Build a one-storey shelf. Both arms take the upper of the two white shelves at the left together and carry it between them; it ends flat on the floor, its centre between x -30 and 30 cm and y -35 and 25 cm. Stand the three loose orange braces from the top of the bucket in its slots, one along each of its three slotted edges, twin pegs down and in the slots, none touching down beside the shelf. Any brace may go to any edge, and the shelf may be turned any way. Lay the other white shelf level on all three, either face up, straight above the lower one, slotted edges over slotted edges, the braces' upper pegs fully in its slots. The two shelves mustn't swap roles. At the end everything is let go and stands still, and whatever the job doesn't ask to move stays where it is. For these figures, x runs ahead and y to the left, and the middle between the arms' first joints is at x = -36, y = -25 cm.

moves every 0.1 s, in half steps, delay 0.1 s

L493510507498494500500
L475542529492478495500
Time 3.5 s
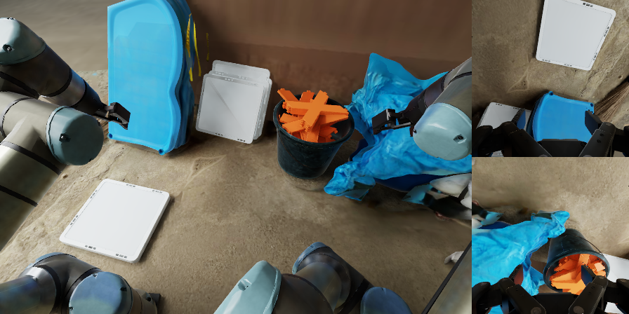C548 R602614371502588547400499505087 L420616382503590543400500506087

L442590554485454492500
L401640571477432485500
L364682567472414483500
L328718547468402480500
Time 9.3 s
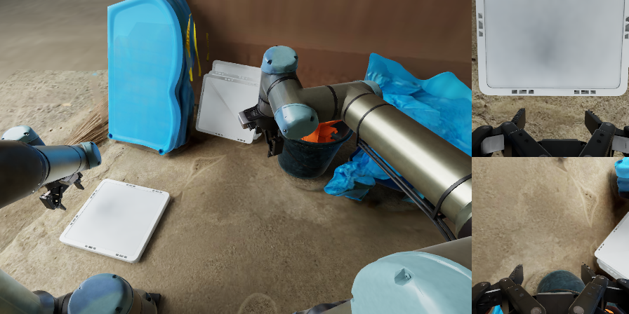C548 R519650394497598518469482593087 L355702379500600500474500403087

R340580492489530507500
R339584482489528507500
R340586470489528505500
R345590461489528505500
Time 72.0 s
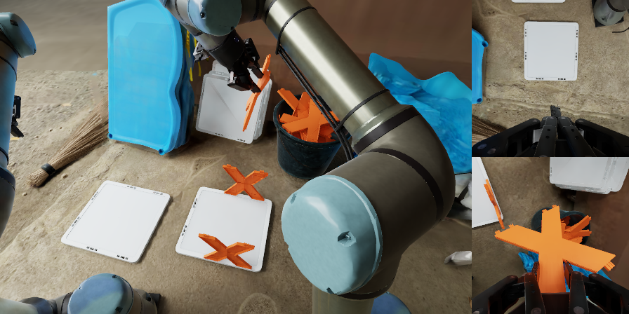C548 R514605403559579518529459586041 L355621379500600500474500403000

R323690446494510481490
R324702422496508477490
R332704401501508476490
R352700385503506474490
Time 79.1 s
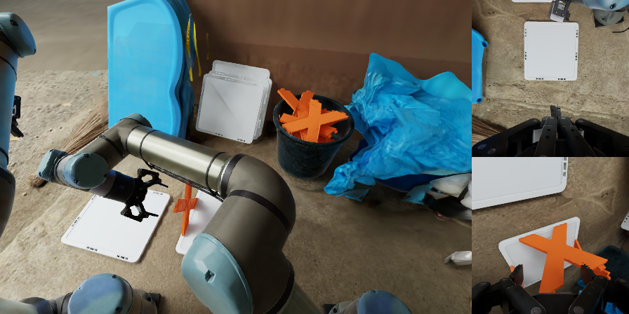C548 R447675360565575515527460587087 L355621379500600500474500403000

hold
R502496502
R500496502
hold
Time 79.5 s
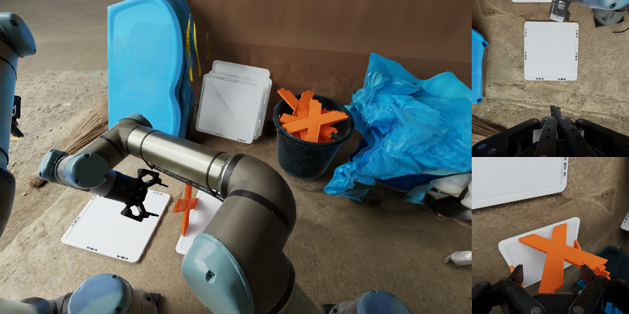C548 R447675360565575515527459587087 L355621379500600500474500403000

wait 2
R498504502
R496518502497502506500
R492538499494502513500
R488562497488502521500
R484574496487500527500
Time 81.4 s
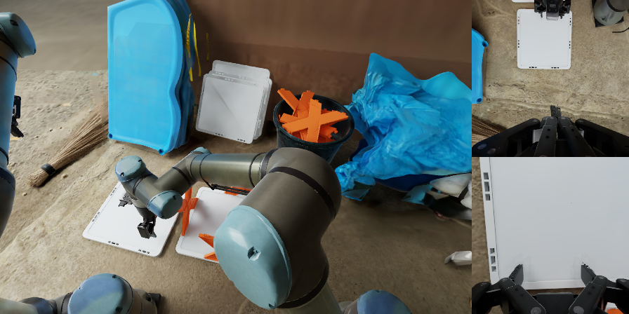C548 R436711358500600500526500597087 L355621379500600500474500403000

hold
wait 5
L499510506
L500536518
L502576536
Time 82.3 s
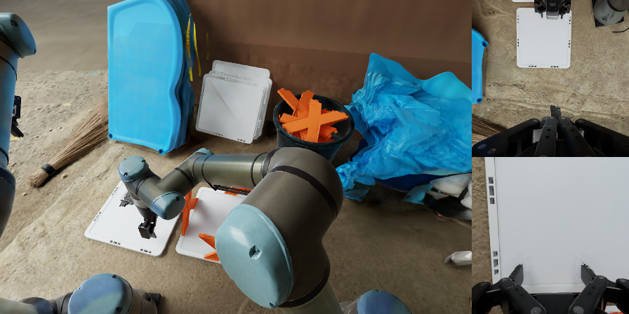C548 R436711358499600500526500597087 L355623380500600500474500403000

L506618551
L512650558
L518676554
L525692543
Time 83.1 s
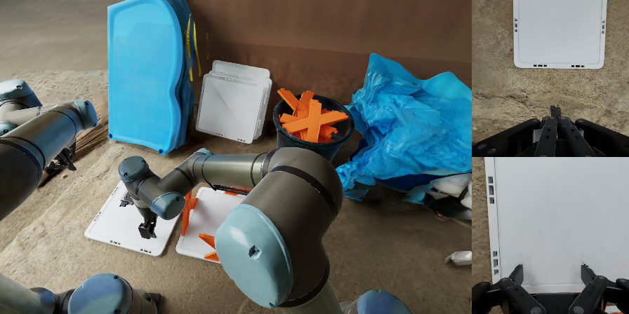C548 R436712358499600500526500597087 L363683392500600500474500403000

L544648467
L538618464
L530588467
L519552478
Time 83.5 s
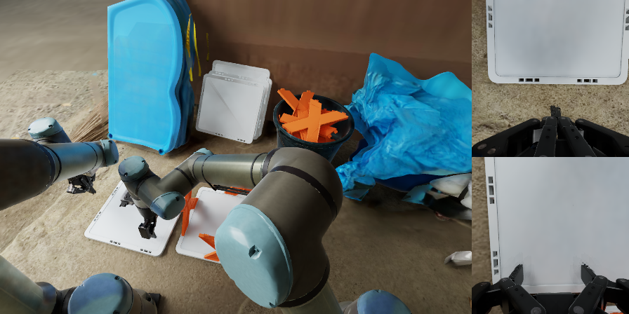C548 R436712358499600500526500597087 L370705386500600500474500403000

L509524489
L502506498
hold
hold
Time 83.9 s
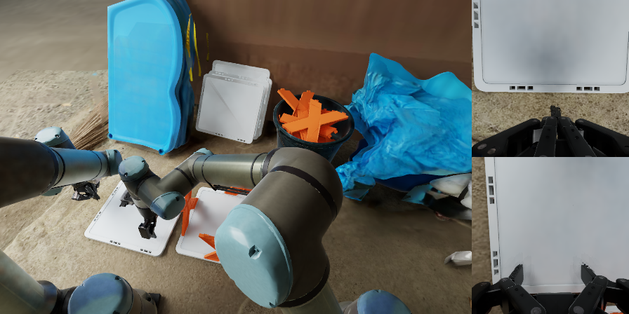C548 R436712358500600500526500597087 L371708385500600500474500403000

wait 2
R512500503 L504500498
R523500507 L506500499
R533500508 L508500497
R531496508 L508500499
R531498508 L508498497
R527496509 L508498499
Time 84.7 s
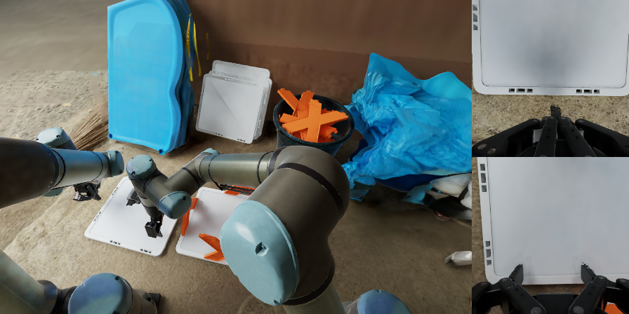C548 R442712359500600499526501597087 L372709385500600500474500403000

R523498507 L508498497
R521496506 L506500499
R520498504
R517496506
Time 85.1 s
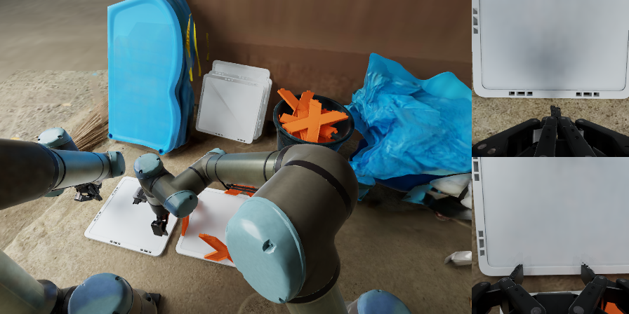C548 R446712361500600499526501597087 L373709384500600500474500403000

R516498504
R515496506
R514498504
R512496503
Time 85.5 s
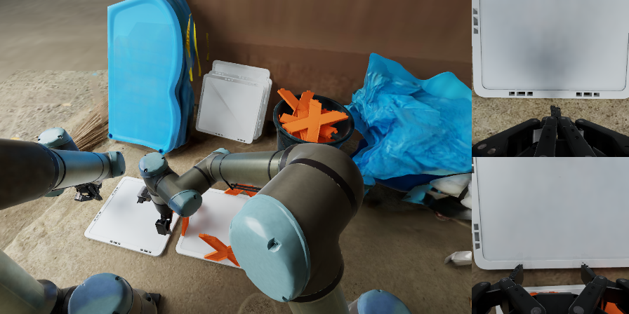C548 R448712361500600499526501597087 L373708384500600500474500403000

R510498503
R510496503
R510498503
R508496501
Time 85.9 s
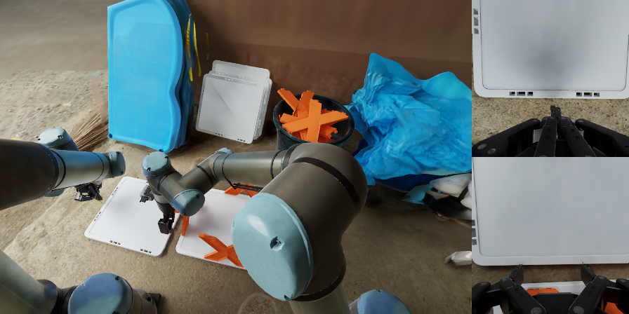C548 R450712362500600499526501597087 L373708384500600500474500403000

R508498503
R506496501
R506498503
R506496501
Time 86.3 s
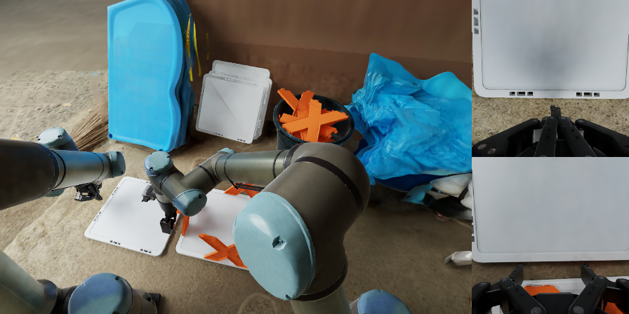C548 R451712362500600499526501597087 L373708384500600500474500403000

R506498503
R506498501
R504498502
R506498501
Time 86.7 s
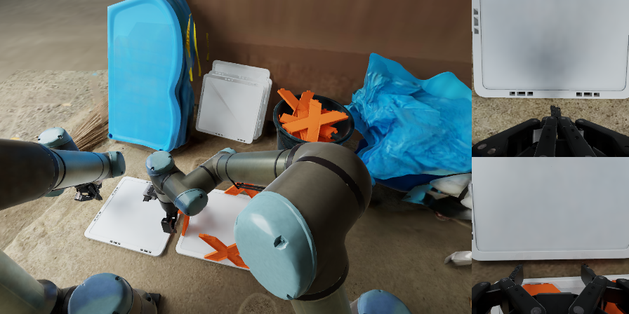C548 R452712362500600499526501597087 L373708384500600500474500403000

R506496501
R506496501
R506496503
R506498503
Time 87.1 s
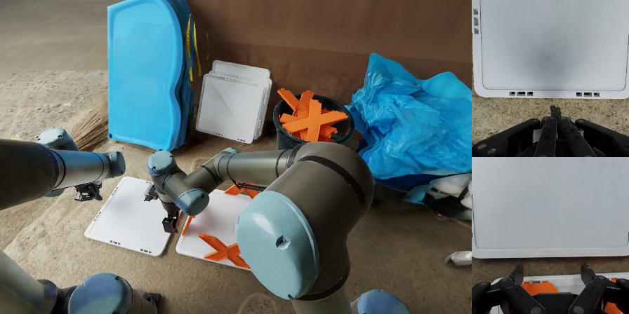C548 R453712363500600499526501597087 L373708384500600500474500403000

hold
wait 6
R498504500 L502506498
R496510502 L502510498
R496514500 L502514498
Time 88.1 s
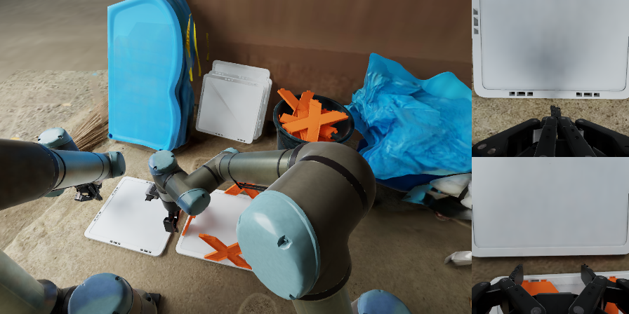C548 R454712363499600500526500597087 L374709384500600500474500403000

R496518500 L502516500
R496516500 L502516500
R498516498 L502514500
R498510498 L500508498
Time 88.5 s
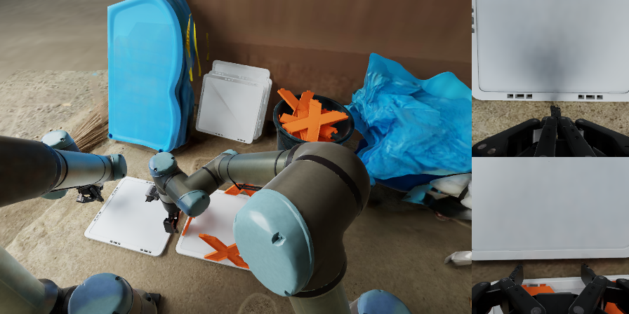C548 R453714363499600500526500597087 L374711384500600500474500403000

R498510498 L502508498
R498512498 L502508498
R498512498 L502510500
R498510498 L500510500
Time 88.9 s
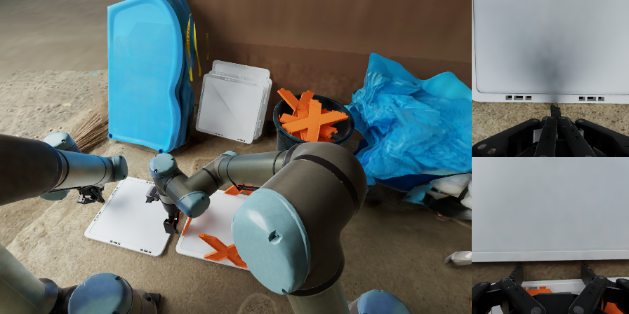C548 R453716363499600500526500597087 L374712384500600500474500403000

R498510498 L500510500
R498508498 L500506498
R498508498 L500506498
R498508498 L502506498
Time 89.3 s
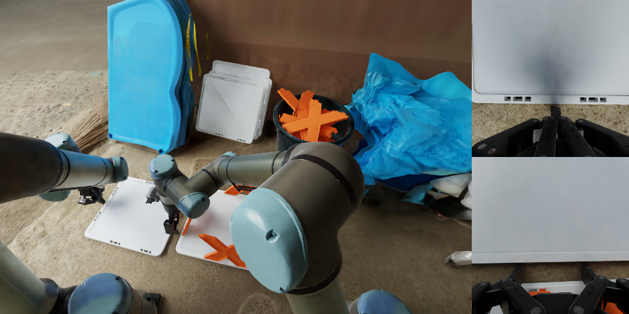C548 R453716363499600500526500597087 L374714384500600500474500403000

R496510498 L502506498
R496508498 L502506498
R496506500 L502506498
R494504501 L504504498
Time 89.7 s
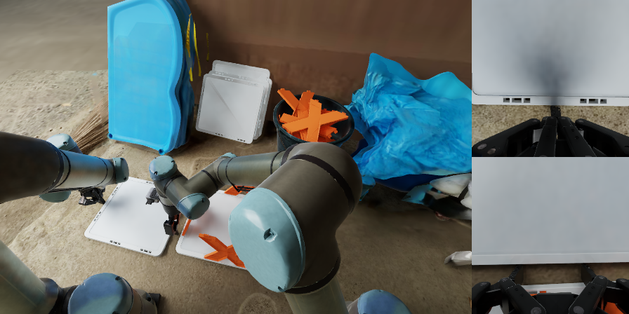C548 R452717363499600500526500597087 L375714384500600500474500403000

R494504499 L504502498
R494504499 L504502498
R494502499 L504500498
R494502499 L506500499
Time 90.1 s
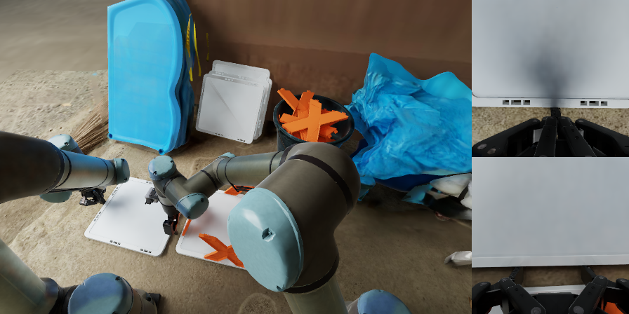C548 R452718364499600500526500597087 L375715384500600500474500403000

R494502499 L506500499
R494502499 L504502498
R494502499 L504502498
R494502499 L504500498
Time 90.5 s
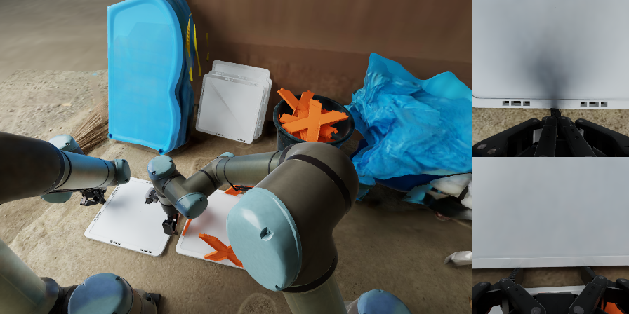C548 R452718364500600500526500596087 L375715384500600500474500403000

R494502499 L504500498
R494502499 L504502498
R494500499 L504502498
R494500499 L504502498
R494500499 L504502498
R494496499 L504496498
R494490499 L504492498
R494472499 L504474498
R494456501 L504462500
R494420501 L504424500
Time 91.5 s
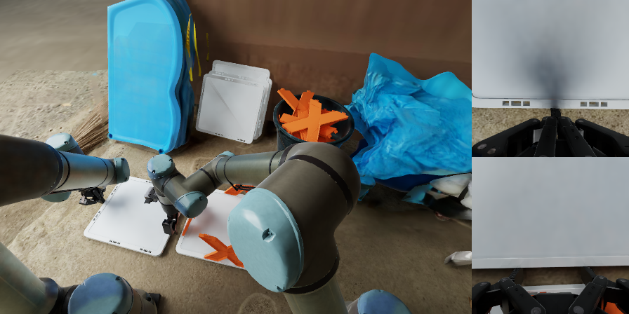C548 R452715363500600499526501596087 L376711383500600500474500403000

R494396501 L504400500
R494374501 L504378500
R494376503 L504380498
R494376503 L504380498
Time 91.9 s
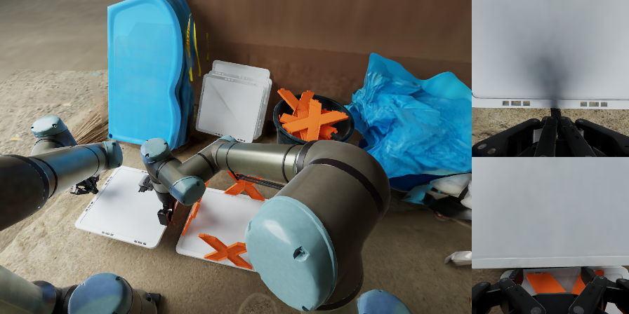C548 R452695363500600499526501596087 L376691383500600500474500403000

R496376504 L504382498
R498374504 L508382497
R502374502502498502500 L510382497
R520382498 L531386493500498500500
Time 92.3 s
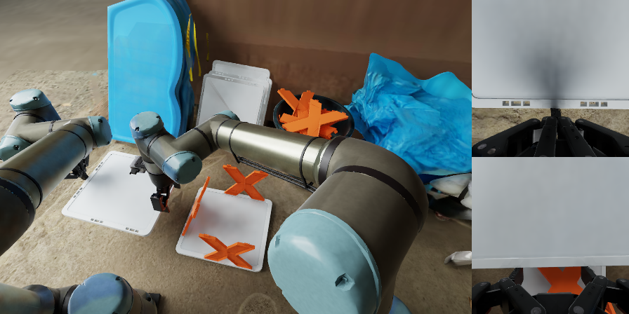C548 R452674364500600499526501597087 L376670383499600500474500403000

R539388496 L547394491
R565406491 L576410486
R580418489 L590424486
R594430486 L605434482
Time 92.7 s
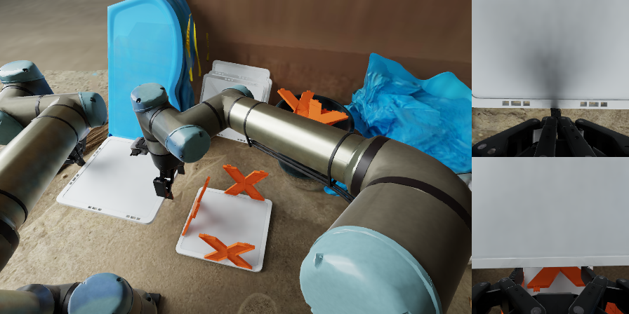C548 R463656362500600500525500597087 L386653381499600500475500403000

R594432484500498500500 L605434482
R596434485 L605436482
R594436484 L605436482500498498500
R559460491 L570460488
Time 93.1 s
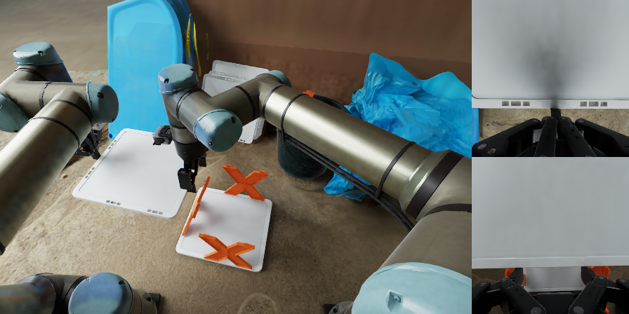C548 R481645359501600499525500597087 L404642378499600500476500403000

R523482496 L535480494
R494500501 L506500499
R494500501 L506500501
R494500501 L506500501
R494500501 L506500501
R494500501 L506500501
R494500501 L506500501
R504504498 L516504498
R516510498 L527508495
R525512495 L537512494
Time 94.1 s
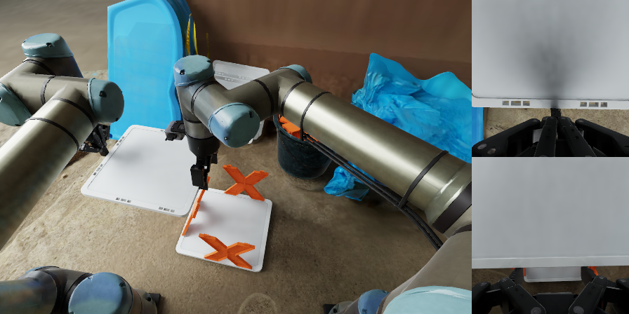C548 R486643358501600499525501597087 L409640377499600501476500403000

R525512497 L537514494
R525510497 L537514494
R525512497 L535514494
R525510497 L535512494
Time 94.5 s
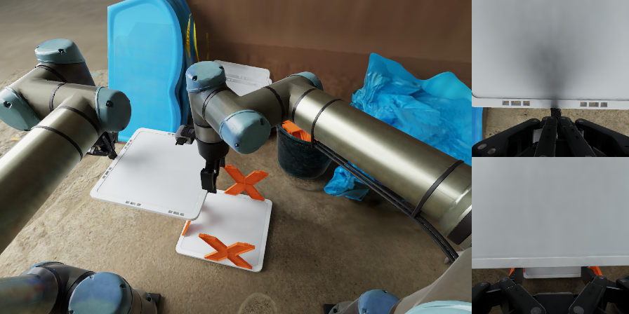C548 R492646357501600499525501597087 L415642376499600501476500403000

R523510496 L533512496
R523510496 L535512496
R525512497 L535512496
R527512497 L535514494
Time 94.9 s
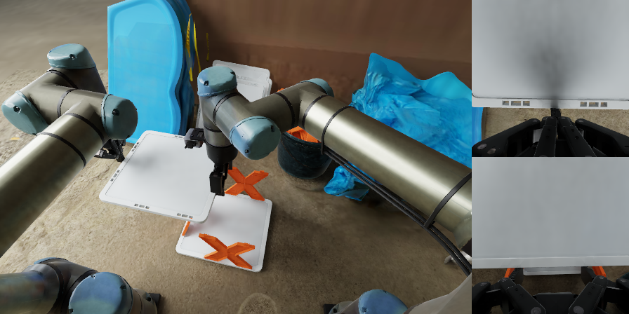C548 R497648357501600499525501597087 L420644375499600501476500403000

R525512497 L535514494
R525512495 L535514494
R525512495 L535512494
R527512497 L535512494
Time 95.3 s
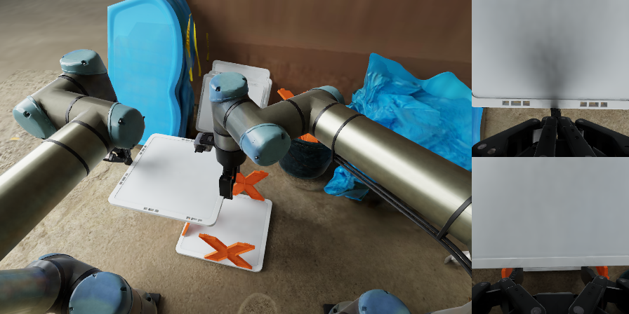C548 R502650356501600499525500597087 L425647374499600501476500403000

R522512498 L533512496
R522512498 L533514496
R523512496 L533514496
R525512497 L535514494
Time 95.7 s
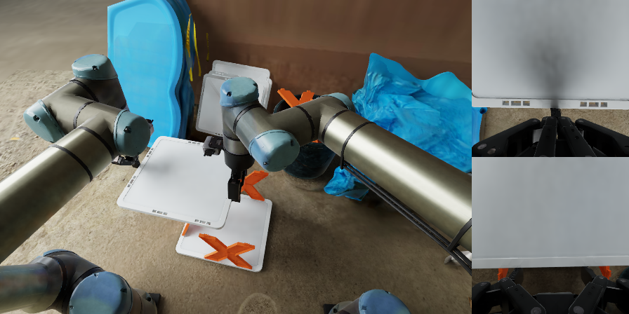C548 R507653355501600499525501597087 L430649373499600501476500403000

R525512497 L535514494
R525514497 L535514494
R525514497 L535514494
R525514497 L535514494
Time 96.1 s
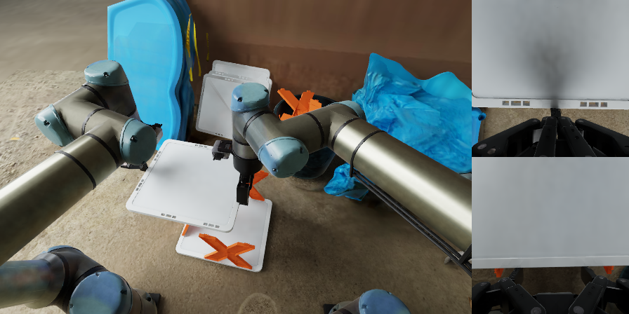C548 R512655354501600499525501597087 L436652372499600501476500403000

R522510498 L533512496
R522512498 L533514496
R522512498 L533514496
R525516497 L535518494
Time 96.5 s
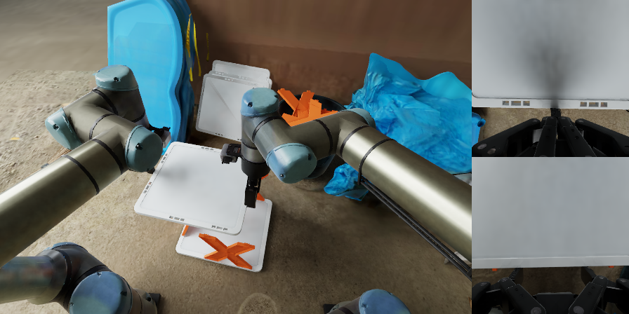C548 R517658353501600499524501597087 L441654371499600501476501403000

R525514497 L533516494
R525516497 L533516494
R525514497 L533516494
R525516497502498502500 L533518494
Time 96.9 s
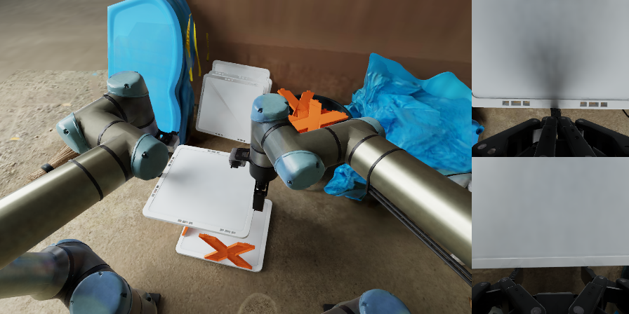C548 R522661352501600499524501597087 L446657371499600501476501403000

R522514498 L531516495
R518514498 L529516495
R512514497 L525516497
R510516497 L521516496
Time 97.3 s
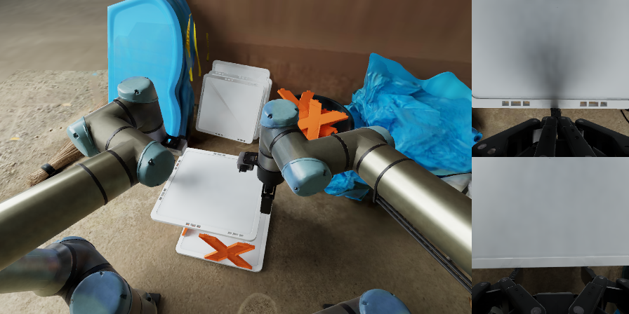C548 R527663352500600500524500597087 L450660370499600501476500403000

R508514499 L518514498
R508512499 L518512498
R506510499 L518512498
R506510499 L516510498
